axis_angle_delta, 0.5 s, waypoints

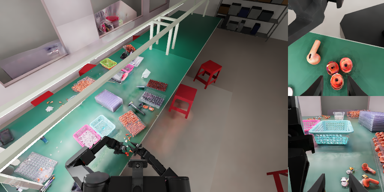R 368 87 70, 57 82 3, 82 -57 -2, 27. L 315 130 20, -17 -64 -75, -95 31 -4, 27. Camera -76 -22 1215, 66 -1 -75, 1 -100 1

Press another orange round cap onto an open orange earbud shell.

right position: 0.0 0.0 0.0; gripper: 2.8
left position: -0.2 -0.1 0.4; rotation: 0.21 0.91 0.35 0.6; gripper: 2.8
